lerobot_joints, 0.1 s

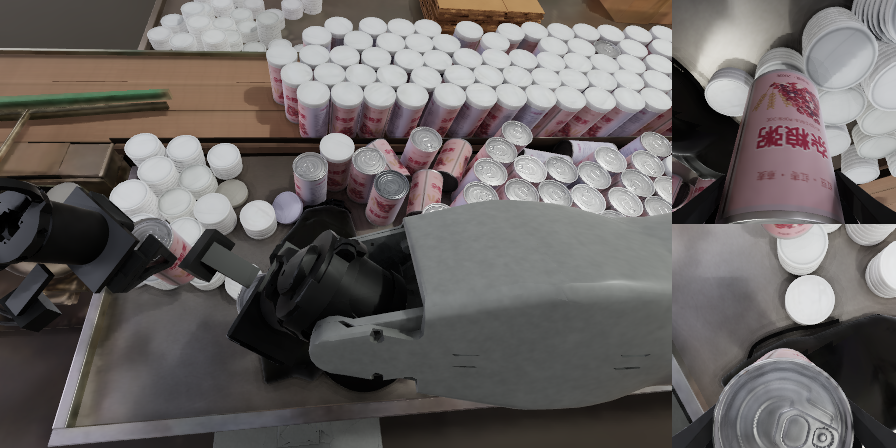R joints -59 -48 97 129 -88 -50 -37, 347 -4 168, 20 37 -91, 88 -48 0, 64. L joints 65 64 -96 -124 -84 -46 33, 430 151 171, 26 -23 -94, 67 74 0, 64. Camera 259 -60 550, 45 -9 -89, -8 -100 6
{"right_j1.pos": -59.3, "right_j2.pos": -48.2, "right_j3.pos": 96.6, "right_j4.pos": 129.1, "right_j5.pos": -88.1, "right_j6.pos": -49.8, "right_j7.pos": -36.8, "right_grip.pos": 71, "left_j1.pos": 64.8, "left_j2.pos": 64.3, "left_j3.pos": -96.3, "left_j4.pos": -124.2, "left_j5.pos": -84.2, "left_j6.pos": -45.8, "left_j7.pos": 32.8, "left_grip.pos": 71}

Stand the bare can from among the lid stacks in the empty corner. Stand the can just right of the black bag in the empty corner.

{"right_j1.pos": -59.4, "right_j2.pos": -44.5, "right_j3.pos": 97.1, "right_j4.pos": 129.1, "right_j5.pos": -87.8, "right_j6.pos": -50.4, "right_j7.pos": -37.1, "right_grip.pos": 25, "left_j1.pos": 62.0, "left_j2.pos": 68.8, "left_j3.pos": -94.8, "left_j4.pos": -127.4, "left_j5.pos": -88.7, "left_j6.pos": -46.8, "left_j7.pos": 29.7, "left_grip.pos": 25}
